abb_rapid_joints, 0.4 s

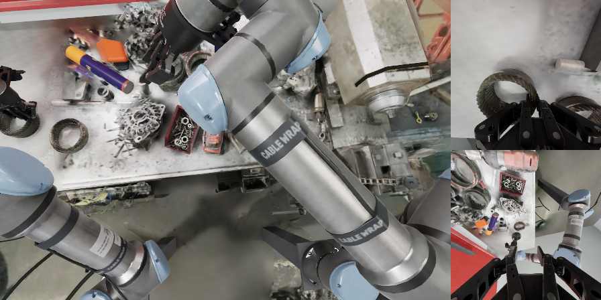R joints -48 -110 -59 -75 122 -212, 530 132 483, -8 64 -76, -98 9 18, 48. L joints -54 -133 -71 -78 98 32, 618 677 42, -25 0 -97, 4 -100 -1, 17. Camera 260 20 922, 20 -6 -98, -9 -99 5
T_ROB_R: MoveAbsJ [-48.4,-109.8,-59.4,-75.1,122.2,-212.2], vmax, fine, tool0;
T_ROB_R: g_MoveTo 48.5;
T_ROB_L: MoveAbsJ [-54.4,-132.8,-71.0,-77.8,98.2,32.1], vmax, fine, tool0;
T_ROB_L: g_MoveTo 17.1;

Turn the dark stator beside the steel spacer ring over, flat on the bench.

T_ROB_R: g_MoveTo 47.8;
T_ROB_L: MoveAbsJ [-54.4,-133.1,-71.4,-77.1,98.2,32.1], vmax, fine, tool0;
T_ROB_L: g_MoveTo 0.5;
